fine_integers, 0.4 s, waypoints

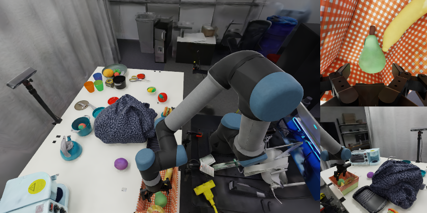R 346 336 79, -21 20 -96, -89 -44 10, 77. Camera 316 527 910, 8 -68 -73, -99 -12 0
34600,33552,7924,-25785,16248,4385,7737

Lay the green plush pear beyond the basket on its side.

33480,34423,3122,-25803,16227,4481,7764
